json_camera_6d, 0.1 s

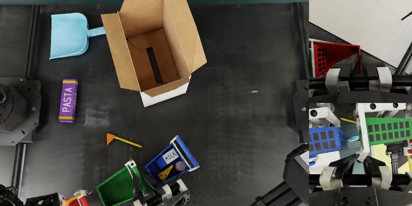R -34 185 650, -49 -58 65, -86 43 -26, 11. L -248 304 642, 26 63 73, -87 48 -9, 3. Camera 802, -3 -24 -97
{"right": {"position": [-0.034, 0.185, 0.650], "rotation": [0.127, 0.689, 0.714, -0.862, 0.433, -0.264], "gripper": 0.011}, "left": {"position": [-0.248, 0.304, 0.642], "rotation": [0.408, 0.617, -0.672, -0.874, 0.477, -0.093], "gripper": 0.003}}

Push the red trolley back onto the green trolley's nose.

{"right": {"position": [-0.033, 0.187, 0.651], "rotation": [0.133, 0.689, 0.713, -0.862, 0.436, -0.260], "gripper": 0.000}, "left": {"position": [-0.243, 0.296, 0.645], "rotation": [0.401, 0.618, -0.676, -0.881, 0.463, -0.099], "gripper": 0.000}}
